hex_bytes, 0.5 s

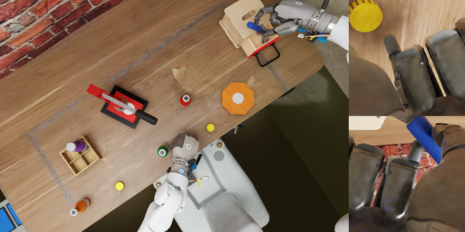R 299 772 365, -56 82 -16, 28 0 -96, 15, tips -62 -150 229, -60 -174 231, -33 -144 134, -12 -146 130, 7 -153 122. L 61 942 -54, -16 99 2, 12 0 99, 53, tips -60 133 220, -61 198 221, -24 149 122, -4 151 119, 16 156 110. Camera 979, 1 100 7, 100 -1 0

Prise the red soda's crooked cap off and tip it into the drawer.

83771288F80BC877F4FFF800800800800800800800800800800800800800800800800800800800800800744800800800800800800800800800800800800800800800
